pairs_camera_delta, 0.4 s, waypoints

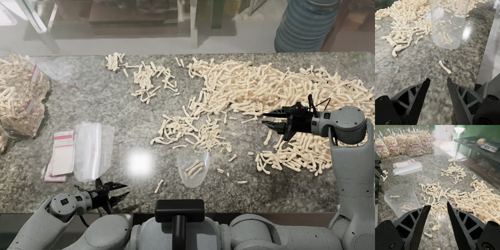R 274 -23 920, -74 -10 66, 45 -81 38, 32. L -249 259 1061, 68 -9 72, 51 77 -38, 33. Camera 1195, -2 -44 -90

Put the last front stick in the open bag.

R: position x=+0 y=+0 z=+0 grip=+1 | L: position x=+100 y=+32 z=+78 rotation rx=+3.9 ry=+6.5 rz=-3.7 grip=+1
